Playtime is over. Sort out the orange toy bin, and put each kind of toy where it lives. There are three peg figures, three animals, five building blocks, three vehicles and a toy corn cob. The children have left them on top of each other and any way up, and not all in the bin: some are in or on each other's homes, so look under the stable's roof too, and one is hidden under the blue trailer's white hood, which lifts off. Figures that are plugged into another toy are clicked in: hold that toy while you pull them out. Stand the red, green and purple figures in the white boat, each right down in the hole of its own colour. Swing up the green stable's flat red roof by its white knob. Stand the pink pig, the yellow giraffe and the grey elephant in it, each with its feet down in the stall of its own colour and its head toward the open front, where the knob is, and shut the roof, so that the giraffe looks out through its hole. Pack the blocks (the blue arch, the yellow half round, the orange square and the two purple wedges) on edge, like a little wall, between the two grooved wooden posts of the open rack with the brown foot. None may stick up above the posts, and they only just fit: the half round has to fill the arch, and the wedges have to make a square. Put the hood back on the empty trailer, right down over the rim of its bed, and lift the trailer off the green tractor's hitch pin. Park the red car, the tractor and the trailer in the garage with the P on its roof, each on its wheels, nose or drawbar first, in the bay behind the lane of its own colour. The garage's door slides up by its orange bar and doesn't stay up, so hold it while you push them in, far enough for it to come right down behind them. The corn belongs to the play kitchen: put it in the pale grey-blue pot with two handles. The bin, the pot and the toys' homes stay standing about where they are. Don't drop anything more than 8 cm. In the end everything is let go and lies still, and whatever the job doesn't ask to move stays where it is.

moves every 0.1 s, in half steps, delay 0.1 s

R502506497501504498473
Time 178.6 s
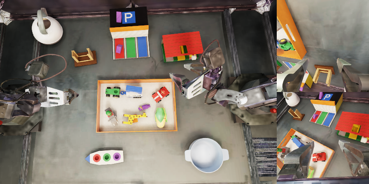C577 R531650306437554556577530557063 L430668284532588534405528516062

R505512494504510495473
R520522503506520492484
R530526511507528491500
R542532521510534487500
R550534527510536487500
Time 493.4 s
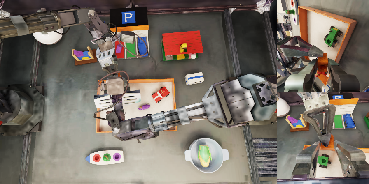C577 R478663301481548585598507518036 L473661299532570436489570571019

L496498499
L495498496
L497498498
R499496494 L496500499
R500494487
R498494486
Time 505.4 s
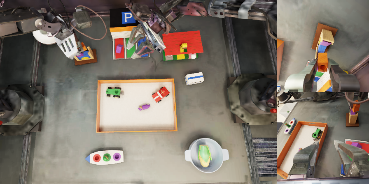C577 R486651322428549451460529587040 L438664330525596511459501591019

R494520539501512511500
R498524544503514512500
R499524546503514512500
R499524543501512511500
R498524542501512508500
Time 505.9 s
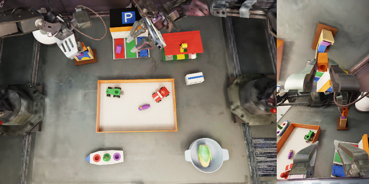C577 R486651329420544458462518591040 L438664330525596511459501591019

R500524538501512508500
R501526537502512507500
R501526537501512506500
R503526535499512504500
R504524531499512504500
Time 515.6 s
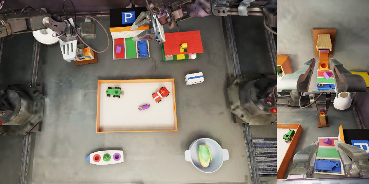C577 R489658345412543478480509598040 L438670329524597500490503599033

R507492491499506489500 L518474499508484493500
R507492491500506490500 L525472497510478490500
R505490491501504493500 L523478493509482492500
R505492491499504494500 L528482494510482490495
R503490492499504494500 L532486495510476490495
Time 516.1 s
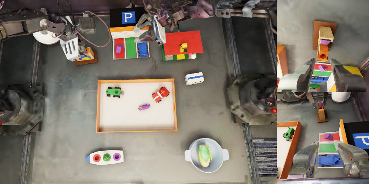C577 R491659344416550482487514598040 L441666330528596508475499597032

R505492494499504494500 L531488494510478490500
R506490492499504492500 L532492492512478492500
R507490491497504490500 L532494495513472490500
R503490492501504493500 L531494494512480492500
R503490492502504494500 L531496494513482490500
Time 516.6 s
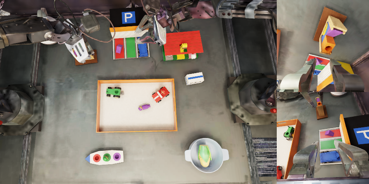C577 R492661343419556483492518598040 L448666329531592522454495589028

R505490491499504492500 L531498496513476490500
R505490494499504494500 L527500496511482493500
R503490492501504493500 L528504497511484493500
R505490494499504492500 L530506498511478493500
R503490492501504493500 L525506497509486495500
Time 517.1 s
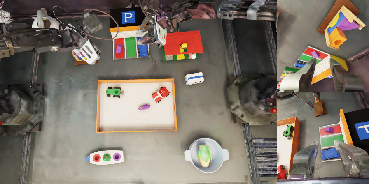C577 R494662342422561485498521598040 L454665330532588535436493577028

R504490495502504494500 L527506496511486496500
R504490495501504493500 L530506501511480493500
R504490495501504496500 L528504500509486495500
R504488495501504496500 L533502501511486493500
R502490494501504493500 L535502505512482492500
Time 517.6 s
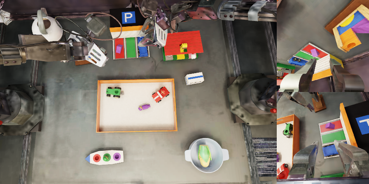C577 R495664341426566486503523597040 L458668329530584545424493565028

R505492494501504493500 L536502503513484493500
R502488494501502496500 L535502505512486494500
R502486497502502497500 L533500503512486494500
R502488497502502497500 L530500504511484493500
R500486497502502497500 L529498502511486493500
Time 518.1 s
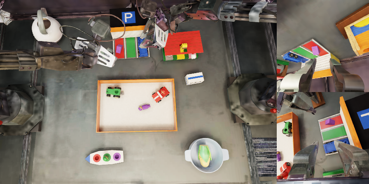C577 R497665340430570487508525596040 L464671330526580554414494551028

R498486499 L524496502509492495500
R497484498503502500500 L523498500508494496500
R497482500 L522500502507494495500
R496484499503502500500 L522500502507494495500
R497484500 L520498501505494497500
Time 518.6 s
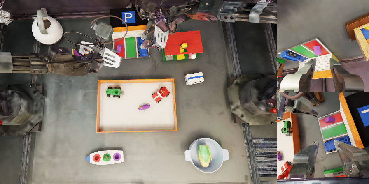C577 R498666340432573488510526596040 L467673331523577559410494543028

R497482500 L520496501505494497500
R496482502504500501500 L520498498505494497500
R497482500 L520498498507496495500
R494482501503502500500 L518496497507496495500
R494482501 L518496499507496495500
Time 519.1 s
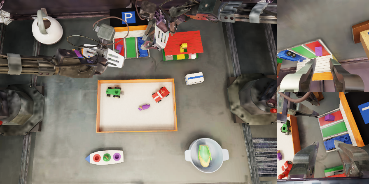C577 R499667339434574488512526596040 L469675332521576562407495537028

R493480502 L517496501505496497500
R495480503 L516496502505498497500
R495482503503500502500 L516496502505498497500
R496486502 L518496504505498497500
R496488502 L516496502505496497500
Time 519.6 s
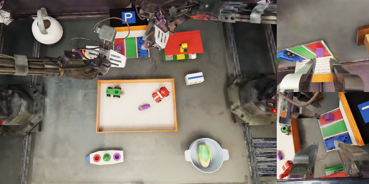C577 R499666339435575488513526596040 L470677332519574564406496533028

R495490503502502501500 L516494500505498497500
R495490503 L514490498
R496488502 L514488498
R493488502 L512488497
R493488502 L512488497
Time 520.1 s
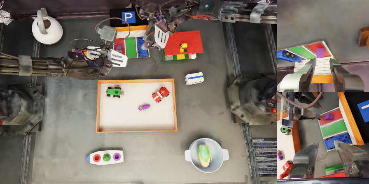C577 R499666339435575489514527595040 L471677333518574565405496531028

R496490502 L512490497
R499494502 L510490497
R498496499 L506494499
L503496500
L503496500
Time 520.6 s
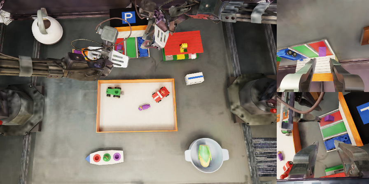C577 R499665339435575489514526596040 L472676333519573566405497531028

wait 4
L499506504
L498512509
L497516513
L498520516
L495520519
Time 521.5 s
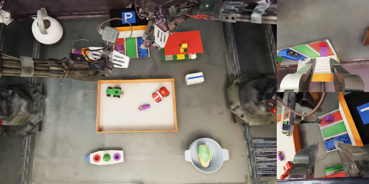C577 R499665339434575489514526596040 L473677333521572566405497533028

L494518521
L495516519
L495514519
L496512518
L495512516
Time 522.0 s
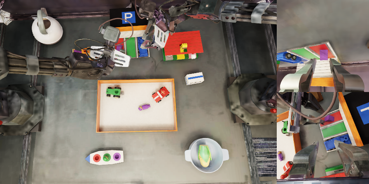C577 R499665339434575489514526596040 L474680335521572566406497533028

L495512516
L495512516
L495512516
L493512518
L493512518
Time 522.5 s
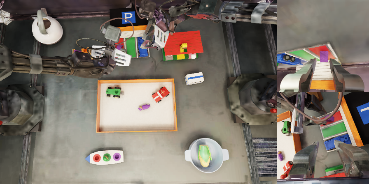C577 R499665339434575489514526596040 L474682337521572566406497533028

L493512518
L496510518
L496512515
L498510516
L496506515
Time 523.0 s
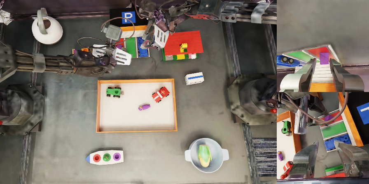C577 R499665339434575489514526596040 L475683338521572566406497533028

L493504512
L491504511
L493506509
L493504509
L493504509
L494504508500498500482
L496502505500498500482
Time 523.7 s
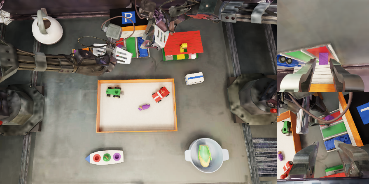C577 R499665339435575489514526596040 L475683339520572566405497532024

L497502500500498500490
L498502499500500500491
L498502499500500500491
L498502499500500500492
hold
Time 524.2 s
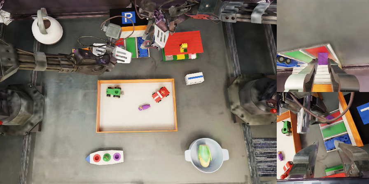C577 R499665339435575489514526596040 L475684340520572566405497532019

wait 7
R500500503 L500494503
R500500503500500503500 L502488504
R499496504501500506500 L496480505496502502490
R498494503498500509500 L492470507496506502490
R500496503497500508500 L492462507496506499490
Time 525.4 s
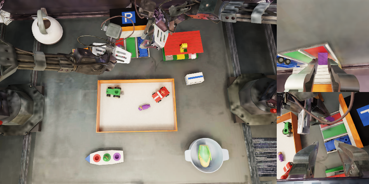C577 R498664339433573489512526596040 L474683340519573565406495533019

R505498504496502505500 L489458504493510499490
R506498505496502505500 L484460500490514503490
R505496504498500506500 L483460499490514503490
R506498502498502506500 L483464499492512501490
R508498503498502506500 L482466496490514500490
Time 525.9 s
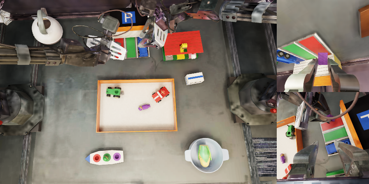C577 R496662339429569488511528596040 L470677340522578558410494542019

R508496503497502508500 L482468496489516501490
R506494505497502508500 L482464496489518501490
R506496505 L487472497490512500490
R506496505496502505500 L487474497490512500490
R505494504497500508500 L485472493489516501490
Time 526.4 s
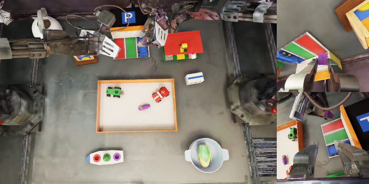C577 R495660339425565487510529595040 L465672339525584549416494554019

R506494505497502508500 L484470495489516501490
R506494505497502508500 L482470496487514500490
R506492505497502508500 L481470495486516502490
R506494502497500508500 L482470496487516500490
R505494504497502508500 L482468496487516500490
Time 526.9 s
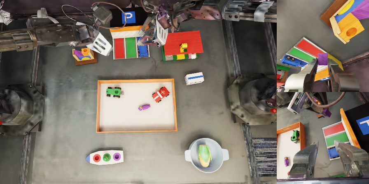C577 R495658339421560486507531595040 L460669337526590536425495566019

R505492504497502508500 L484468495486518502490
R506494502497502508500 L485468496486518502490
R505492504498500509500 L487466500487520500490
R506492505497500510500 L487464500487522500490
R506494505495502509500 L487466500487520500490
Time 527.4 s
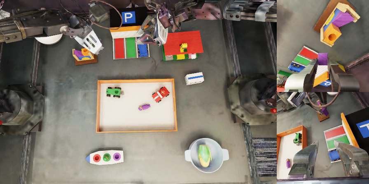C577 R494656339418555485505533594040 L453666335525595520438499578019

R505494504495502509500 L486468499486520502490
R505494504497502508500 L484470498486522502490
R505496504497502508500 L486472499487520500490
R506496505497502508500 L486474499487522500490
R505494504495500509500 L483476499486524502490
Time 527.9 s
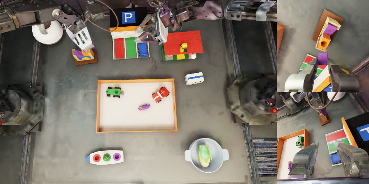C577 R493653340414549485503534594040 L446663333521598504452507588019

R505496504497500508500 L484478498488522503490
R506498502495500506500 L486484499488520503490
R506500502495502506500 L485490496488518503490
R505502504495502506500 L487492497489518501490
R505502504496502505500 L490492500490516500490
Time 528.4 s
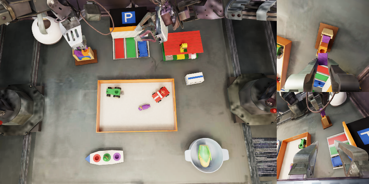C577 R492650340411543484501536593040 L440661331515598490467514593019

R506504502498502503500 L493494499492514501490
R508506503498500503500 L493494499492512501490
R508504503496500505500 L494494501492512501490
R508506503 L496492502493512499490
R506508505 L498492503493510499490
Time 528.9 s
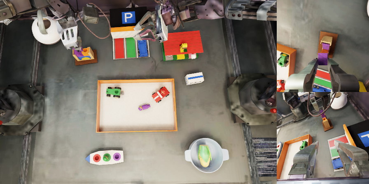C577 R491648340410539484499537593040 L436661330510598481476520595019

R506510502496502502500 L498494503494510498490
R506510502 L502494504497508498490
R506510502 L502494504497506498490
R506510502497500500500 L503494502497506498490
R506510502 L500494503497506498490
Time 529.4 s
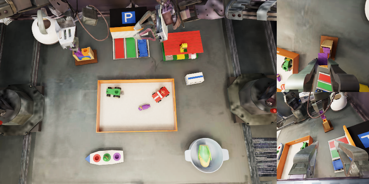C577 R491648340409538484499537593040 L433661329506597477482524595019

R506508502499500502500 L500494503497506498490
R506508505 L500496503497506498490
R506508505498500503500 L500494503496508499490
R506508505 L500496503496508499490
R506512505 L503494502498506499490
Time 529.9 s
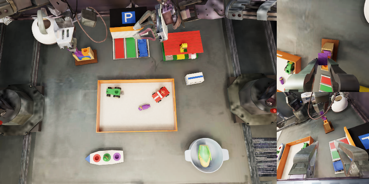C577 R491646340408536483497537593040 L431660328504596473486527595019

R508512503 L502494504
R509512502 L503494502500504497490
R509510502 L503494502
R509508502 L504494501
R509508502 L505494504
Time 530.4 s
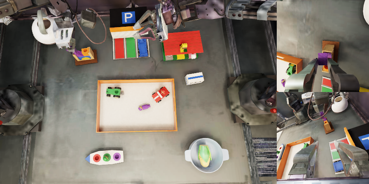C577 R491646340408535483497537593040 L430660328502596472488528595019

R509508502 L506494502
R509508502 L506494502
R509508502 L505494504
R508506503 L506494502
R504504501 L505494504
R502504501 L503496502
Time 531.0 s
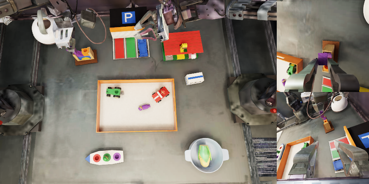C577 R492647340408535483498538592040 L431660328502596471488529595019

L503496502
L503496502
L503496502
hold
hold
hold
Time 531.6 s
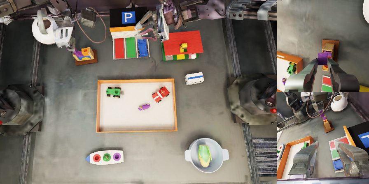C577 R492647340408535483498538592040 L431660328503596472489528595019

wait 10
L497500500
L497500500
L496498502500500497490
L496498502
L496498502
L496500502
L496500502
L496500499
L496504499
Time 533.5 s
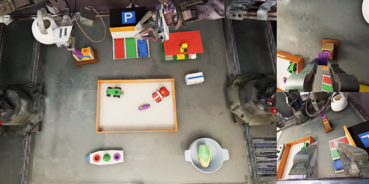C577 R492648340408535483498538592040 L431659329505596472489528595019

L496508499
L495518496
L497524495
L498526496
L501528496499500502490
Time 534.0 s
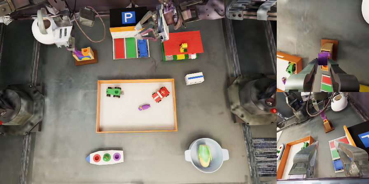C577 R492648340408535483498538592040 L431660329506596473489527596019

L504530495
L505528497499502502490
L504526495
L502524494
L500526490493502505490
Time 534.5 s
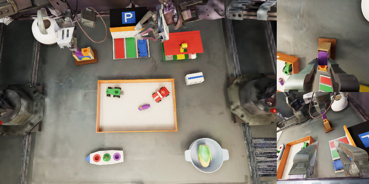C577 R492648340408535483498538592040 L432663330507597475489526596019

L499526489492502507490
L499522489493502505490
L497518488495502503490
L497516488
L497516490
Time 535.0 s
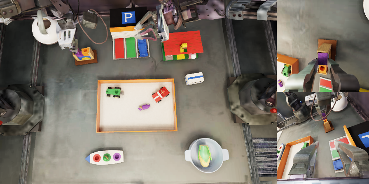C577 R492648340408535483498538592040 L432665330505596473489527596019

L500514490
L501514493
L501514496
L502514494
L502512497
L502512494503500502490
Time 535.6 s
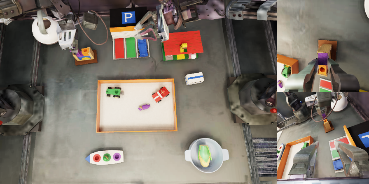C577 R492648340408535483498538592040 L431666330505596472489528595019

L503510492506500502490
L504510488512502504490
L501508486516502505490
L501508486518502504490
L502510488519502505490
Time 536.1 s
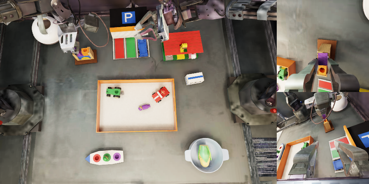C577 R492648340408535483498538592040 L432667330504598480489520597019

L500510490519500505490
L502510491519502505490
L501510496516502505490
L501512498513502506490
L501514498509502505490
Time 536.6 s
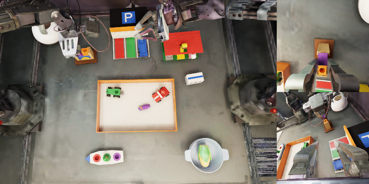C577 R492648340408535483498538592040 L432668330502600494488506599019

L504512498505502504490
L501512496
L499510494
L499510494
L499510494
L499510494
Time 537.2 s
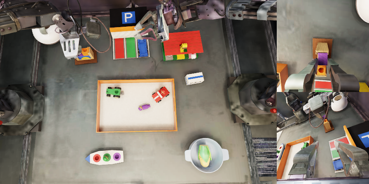C577 R492648340408535483498538592040 L433669330502600498488503599019

L499510494
L498508493
L498506496
L500502497
hold
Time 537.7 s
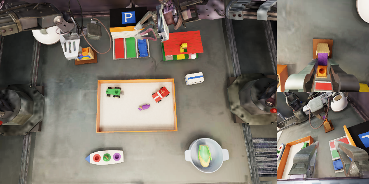C577 R492648340408535483498538592040 L433670330500600498489502599019

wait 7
L500502500500500500515
L500500500500500500515
L499500502500500500511
hold
hold
